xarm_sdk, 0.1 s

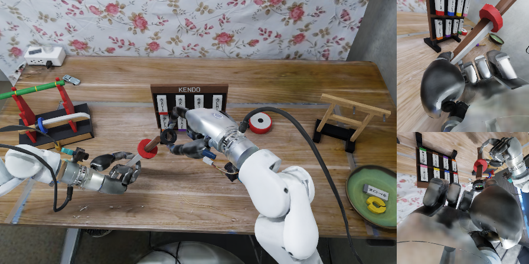R 413 30 313, 16 81 -56, -98 6 -20, 33, tips 30 -137 246, 29 -183 246, 29 -143 144, 51 -138 138, 63 -148 117. L 470 151 118, 78 -62 -13, -60 -65 -48, 10, tips -39 159 225, -39 180 226, -14 157 133, 6 160 130, 24 168 117. Camera 32 -28 877, 57 0 -82, -1 -100 0
right.set_servo_cartesian([413.4, 29.5, 313.0, -160.5, 53.5, -77.3])
right.set_gripper_position(296)
right.move_thumb(29.5, -137.3, 246.2)
right.move_index(29.0, -182.7, 245.9)
right.move_middle(28.6, -142.8, 144.4)
right.move_ring(50.8, -138.5, 137.7)
right.move_little(63.4, -148.1, 117.0)
left.set_servo_cartesian([469.8, 151.5, 117.5, -105.1, -60.5, -115.3])
left.set_gripper_position(93)
left.move_thumb(-39.1, 158.7, 225.2)
left.move_index(-39.0, 180.1, 226.0)
left.move_middle(-14.1, 157.5, 133.1)
left.move_ring(5.5, 159.9, 130.3)
left.move_little(23.5, 168.2, 116.8)

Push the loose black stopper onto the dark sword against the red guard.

right.set_servo_cartesian([415.8, 37.4, 314.9, -159.4, 54.3, -76.5])
right.set_gripper_position(145)
right.move_thumb(29.5, -137.2, 246.2)
right.move_index(29.1, -182.4, 245.8)
right.move_little(63.3, -148.3, 117.0)
left.set_servo_cartesian([469.8, 151.4, 117.6, -105.2, -60.6, -115.3])
left.set_gripper_position(0)
left.move_thumb(-39.5, 158.1, 225.6)
left.move_index(-39.0, 180.0, 225.9)
